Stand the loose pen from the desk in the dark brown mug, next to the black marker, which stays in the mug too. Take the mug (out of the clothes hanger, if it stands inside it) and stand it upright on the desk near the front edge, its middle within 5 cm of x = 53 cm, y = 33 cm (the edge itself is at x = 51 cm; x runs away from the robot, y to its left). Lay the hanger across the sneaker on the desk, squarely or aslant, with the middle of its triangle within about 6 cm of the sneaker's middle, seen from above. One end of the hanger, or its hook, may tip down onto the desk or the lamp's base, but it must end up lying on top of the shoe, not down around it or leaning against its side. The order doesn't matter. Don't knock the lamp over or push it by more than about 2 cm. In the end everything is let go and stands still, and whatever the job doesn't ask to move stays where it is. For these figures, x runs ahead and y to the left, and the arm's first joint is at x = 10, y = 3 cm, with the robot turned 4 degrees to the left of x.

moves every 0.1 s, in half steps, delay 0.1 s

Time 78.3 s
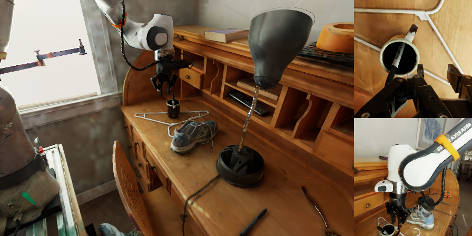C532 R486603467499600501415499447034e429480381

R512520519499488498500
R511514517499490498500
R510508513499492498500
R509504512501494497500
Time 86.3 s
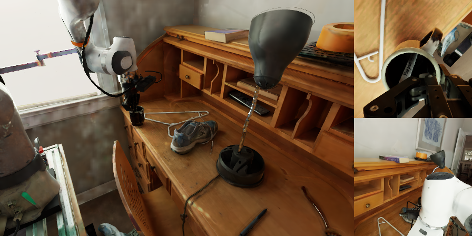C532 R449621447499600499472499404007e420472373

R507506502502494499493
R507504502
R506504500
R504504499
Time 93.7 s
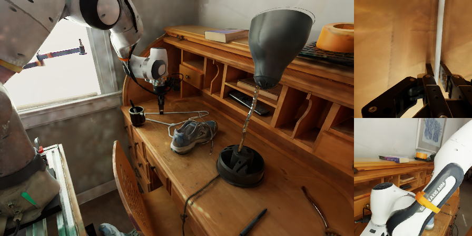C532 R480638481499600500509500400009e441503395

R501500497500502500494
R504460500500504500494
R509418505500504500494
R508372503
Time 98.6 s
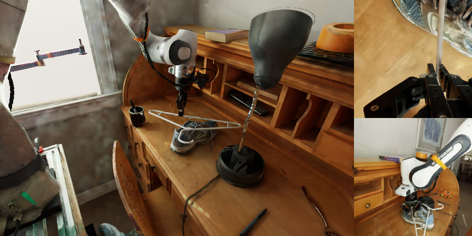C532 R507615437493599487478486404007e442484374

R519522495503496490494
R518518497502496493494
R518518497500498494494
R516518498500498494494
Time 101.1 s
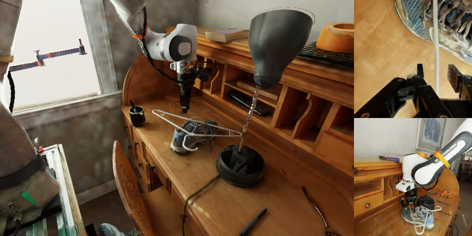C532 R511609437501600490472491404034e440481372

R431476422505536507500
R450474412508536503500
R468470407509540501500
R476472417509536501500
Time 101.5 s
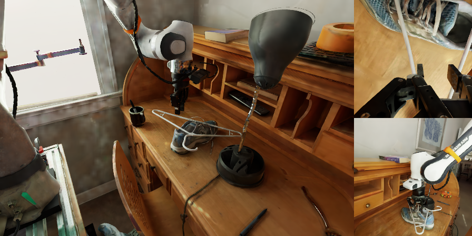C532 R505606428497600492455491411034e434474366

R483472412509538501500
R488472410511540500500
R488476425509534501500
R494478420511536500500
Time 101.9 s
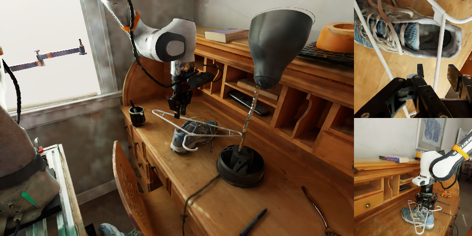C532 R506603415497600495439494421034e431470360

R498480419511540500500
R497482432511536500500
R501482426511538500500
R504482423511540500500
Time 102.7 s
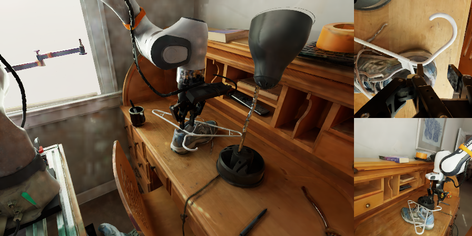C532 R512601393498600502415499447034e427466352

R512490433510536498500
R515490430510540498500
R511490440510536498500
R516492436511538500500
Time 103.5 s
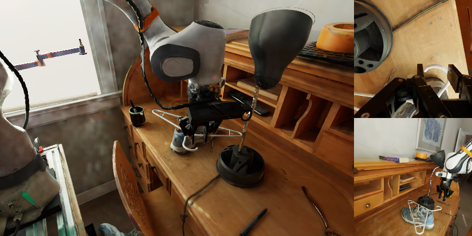C532 R521601371501600508402503482034e428466347

R523502444508534499500
R528506440509536501500
R533510437511540500500
R533510448510534498500
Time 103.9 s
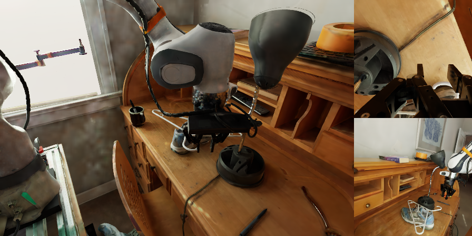C532 R525601360504599511400504500034e429466344

R542514443510536498500
R547516439510540498500
R542516449509534501500
R546520443509536501500
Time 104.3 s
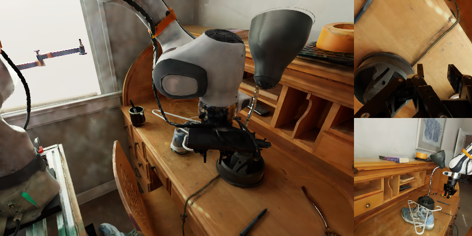C532 R530603350507599513402505519034e432468343

R552524441511540500500
R547522451508536499500
R550526446508536499500
R553530443510538498500
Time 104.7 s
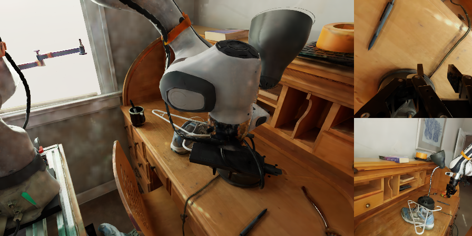C532 R536605341510598515407504536034e437470341

R548526453510534498500
R550532446508536499500
R555538444508540499500
R549534455508534499500
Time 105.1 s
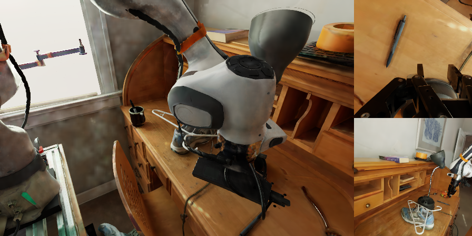C532 R541609332513598515415503553034e443474340

R550538457508534499500
R545538461508532499500
R542536466507530497500
R538532472507526497500
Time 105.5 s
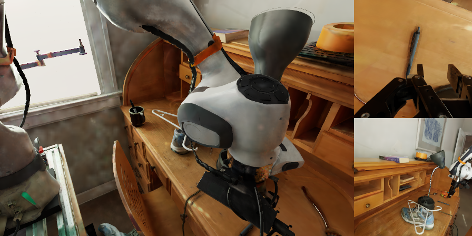C532 R547614324516598515425502566034e449478339

R531524481507518497500
R528520489507514497500
R526518494506512498500
R523518498506512498500
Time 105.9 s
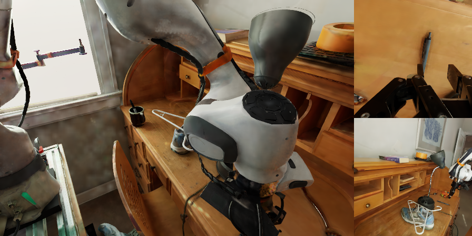C532 R550618320518597515431502573034e453481338

R521518498506512498500
R519520499506512498500
R521520498506512498500
R519518499507512497500
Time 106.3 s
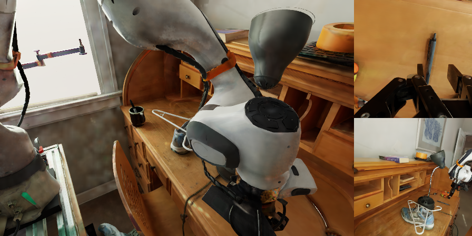C532 R551620318519597514435501576034e455483337

R518512502506508498500
R515508505506506498500
R512504508506504498500
R510502509506502498500
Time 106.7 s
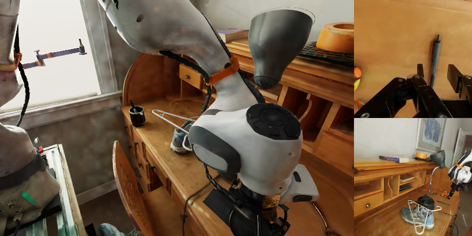C532 R552622317519597514438501578034e456485337

R510502509506502498500
R510502509506502498500
R507502508
R504502505
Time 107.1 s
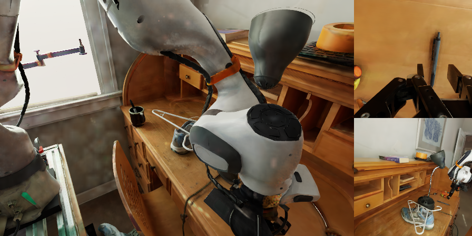C532 R553622318520597515439500579034e457485337

hold
hold
hold
hold
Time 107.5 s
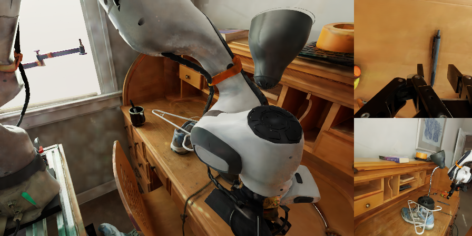C532 R554622318520597516439500580034e457485337

hold
hold
R487526505
R474552510
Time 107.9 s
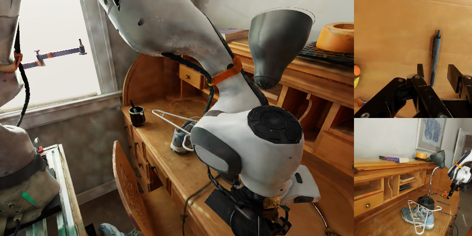C532 R554622319520597516439500579034e457486336

R475572512
R478580509
R485568506
R495550504
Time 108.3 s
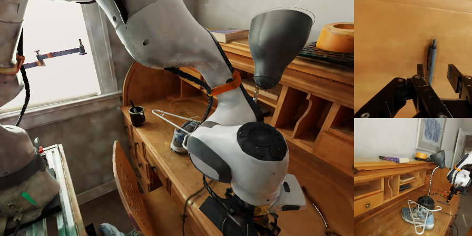C532 R551632321520596517439499579034e460489336

R503530501
R509518501
R510508498
R507504497
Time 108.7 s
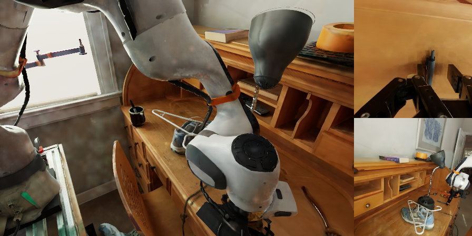C532 R550637322519597517438499579034e463492336

R505502496
R503502497
hold
hold
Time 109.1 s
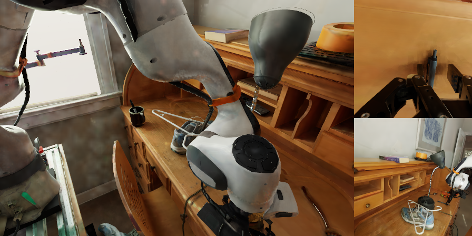C532 R551637321520597517439499579034e463493335

R502500499500500500466
R500500500500500500466
R500500500500500500469
R500500500500500500479
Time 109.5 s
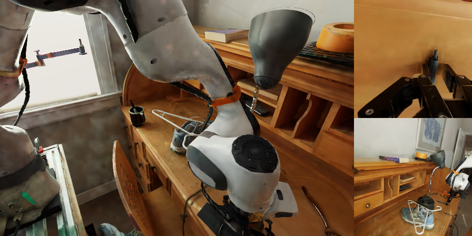C532 R551638321520597516439500579017e463493335

R500500500500500500488
R498500501500500500493
R493456505500500500493
R487412510500500500493
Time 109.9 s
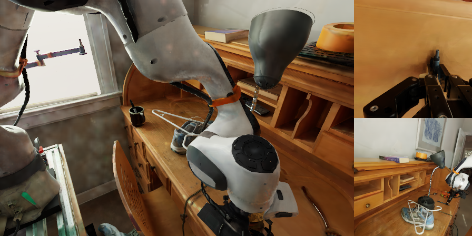C532 R551637321520597516439500579008e463492335

R485414510
R478428509
R468456511500500506493
R462478508499500509493
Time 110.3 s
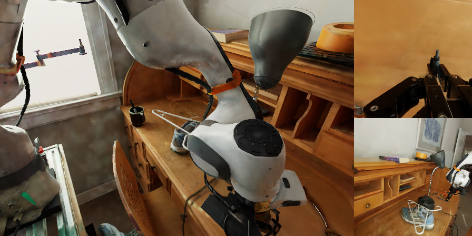C532 R554629322524596516438502579008e460488336

R464490506500500511493
R467490504499500509493
R475488503500500506493
R484486504
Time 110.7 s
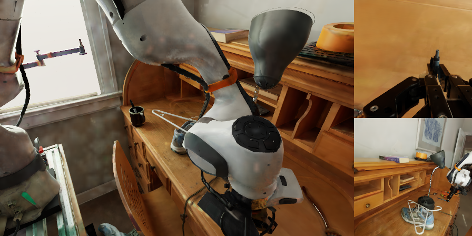C532 R551628322521596516438501579008e458487336

R493490503
R498494501
hold
R502504499
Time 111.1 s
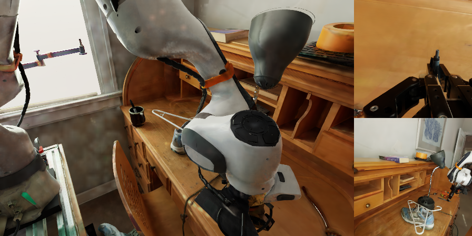C532 R549626322520597517438500579008e456485337

R502504499
R504504499
R504504499
R504504500
R504504500
R504504500
R504504499
R491474514499502503493
R475444529500504504493
R449420555501512513493
R423400578502520521493
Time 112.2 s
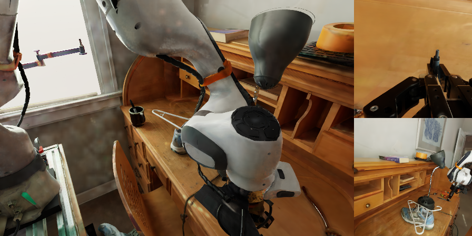C532 R548624324519597516439499579008e455483338

R411404585501522523493
R409416581501522523493
R412430571502522521493
R434452545501516514493
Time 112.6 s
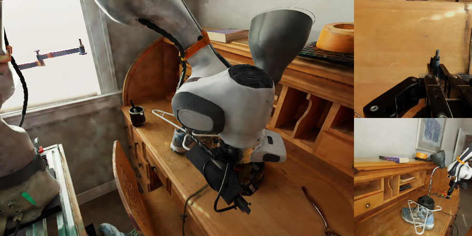C532 R539612336509599514447493585008e445475343

R437458542501516514493
R437460547502516516493
R430456558501518519493
R446462547501514513493
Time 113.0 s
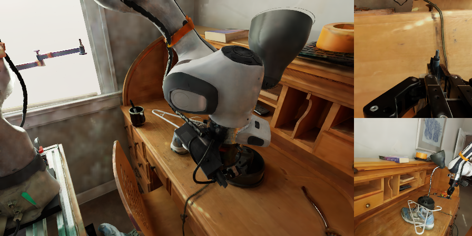C532 R531607344501599514455488589008e438470345

R445460552501514513493
R440460554501516514493
R434456561500518517493
R448462548501514513493
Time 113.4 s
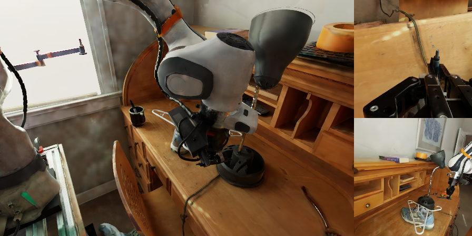C532 R523603352494599514463485592008e432468345

R447462551501514513493
R442464555501516514493
R435462564500518517493
R450468552501514513493
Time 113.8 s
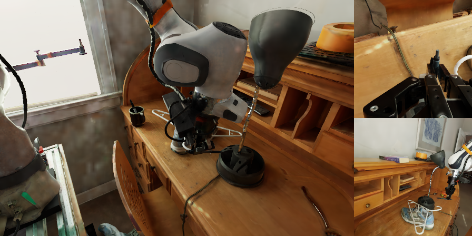C532 R516599360487598514471482594008e428466345

R449466557501514513493
R444466561501516514493
R437466570500518517493
R451470556501512513493
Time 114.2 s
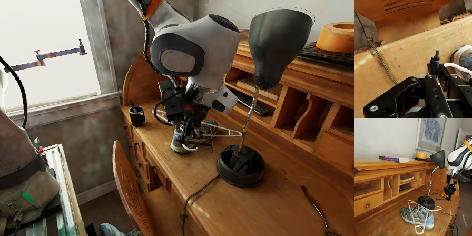C532 R509596368481597515480481596008e424464345

R449470561501514514493
R446470564502516516493
R439468575503518518493
R454472563503516514493
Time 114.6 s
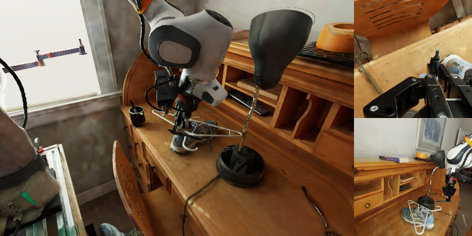C532 R501593376473595516488481597008e422463345

R453472570505516513493
R450472574506518515493
R441470584505520517493
R454474568505516513493
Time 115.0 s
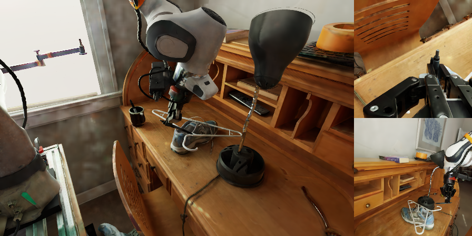C532 R494591385467593518496480598008e420463346

R453474570503516514493
R450474574504518516493
R442472583505522519493
R454476568506516515493
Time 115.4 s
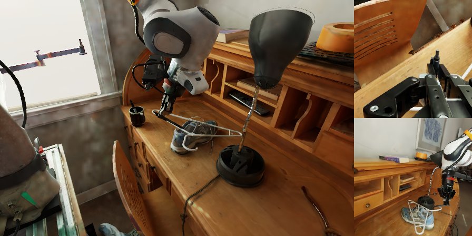C532 R487589394462590520505480598008e419463347

R454476570504516516493
R452476575504518516493
R446474586503522518493
R457476571503516514493
